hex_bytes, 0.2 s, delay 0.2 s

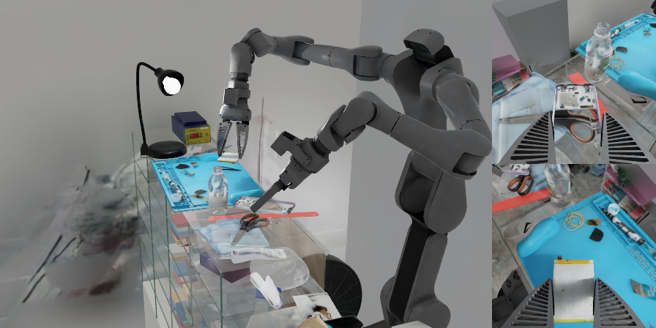R -52 675 1908, -12 90 -43, -96 0 27, 61. L 42 692 1557, -62 75 25, 38 0 93, 75. Camera 768, 0 35 94, 100 0 0

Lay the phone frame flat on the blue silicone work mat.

7CE7D47AE7D580685795882F8E87F975080D8D77F1
